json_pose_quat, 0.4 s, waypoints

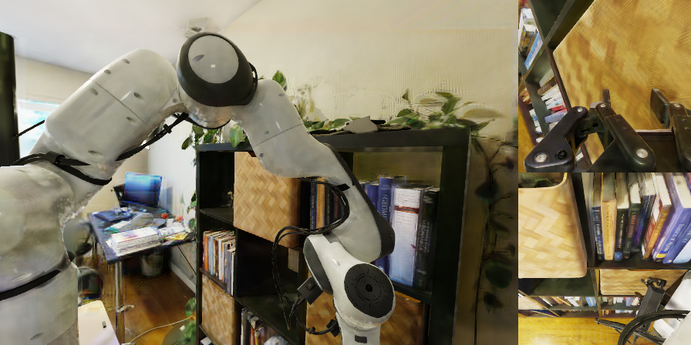R 580 -256 231, 67 32 -67, 74 -36 57, 50. Camera 16 -450 653, 72 69 -7, 69 -73 2
{"arm": {"position": [0.580, -0.256, 0.231], "rotation": [0.086, 0.724, 0.557, 0.398], "gripper": 0.050}}

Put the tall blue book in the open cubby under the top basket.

{"arm": {"position": [0.519, -0.300, 0.354], "rotation": [-0.002, 0.783, 0.367, 0.503]}}
